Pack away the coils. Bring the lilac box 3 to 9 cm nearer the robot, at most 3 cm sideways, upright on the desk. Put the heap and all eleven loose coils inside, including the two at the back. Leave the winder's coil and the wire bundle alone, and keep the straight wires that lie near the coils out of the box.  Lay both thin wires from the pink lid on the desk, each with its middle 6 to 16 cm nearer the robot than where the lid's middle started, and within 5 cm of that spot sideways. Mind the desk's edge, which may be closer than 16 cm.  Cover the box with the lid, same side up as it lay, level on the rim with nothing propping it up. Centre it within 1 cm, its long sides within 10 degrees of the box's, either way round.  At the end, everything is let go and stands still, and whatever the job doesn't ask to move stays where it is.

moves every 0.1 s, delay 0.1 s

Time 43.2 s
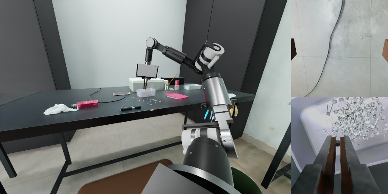C517 R499538430488598513599510510004e581498398 L346576202475596513594521525074e354530114 E444517

hold
R500506500
R500511500
R501512500
R501511500
R500509500
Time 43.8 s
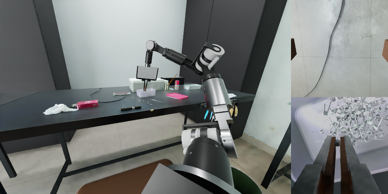C517 R499543430488598513599510510004e583499399 L346576202475596513594521525074e354530114 E444517

R500506500
R500503500500501500509
R500501500500501500509
hold
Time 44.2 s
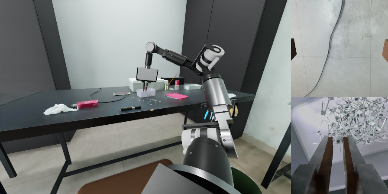C517 R499544430488598513599510510012e583500399 L346576202475596513594521525074e354530114 E444517

hold
hold
hold
R500491500
R500482500
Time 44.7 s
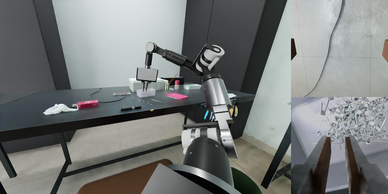C517 R499543430489599513599510509012e582499399 L346576202475596513594521525074e354530114 E444517

R497483496500499500516
R495486492500499500516
R497493495500500500505
hold
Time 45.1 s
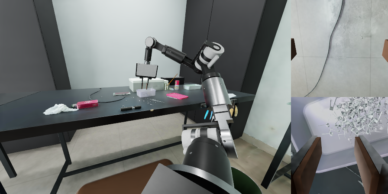C517 R498537428489599513599510510028e580497397 L346576202475596513594521525074e354530114 E444517

hold
hold
R477502471499490498500e484494497
R433514404497468493500e445482488
R419531353493454487500e416480480
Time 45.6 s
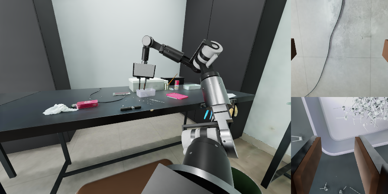C517 R484539409490599508595507532028e571495395 L346576202475596513594521525074e354530113 E444517

R459522411496473491500e447490487
R484516449498485494500e470496491
R491510467498490496500e481498495
R497504491499497499500
